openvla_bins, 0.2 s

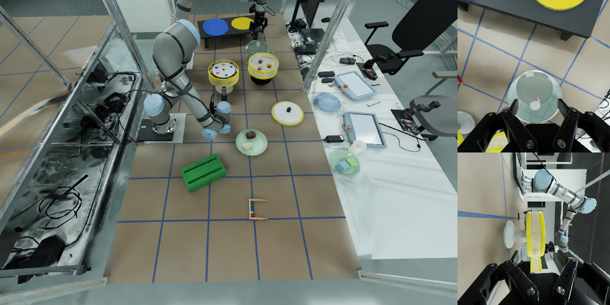R -30 -407 1224, -2 -87 49, -1 -49 -87, 88. L 228 -942 1453, 0 49 87, 89 -40 22, 88. Camera 998, -1 -49 -87

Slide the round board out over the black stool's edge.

128 128 128 128 128 128 255 128 128 128 128 128 128 255
